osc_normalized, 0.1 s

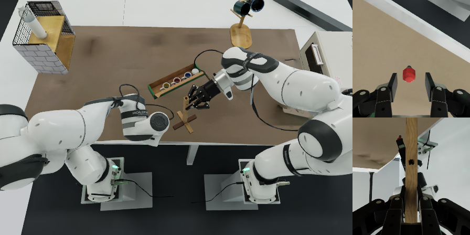R 246 -24 190, -44 80 -41, -87 -49 0, 18. L 192 144 35, 28 18 -94, -50 87 1, 45. Camera -203 21 1079, 40 0 -92, 1 -100 0

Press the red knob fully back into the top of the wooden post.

[0.000, 0.000, 0.000, 0.000, 0.000, 0.000, 0.99, 0.001, 0.002, -0.001, 0.000, 0.000, 0.005, 0.89]
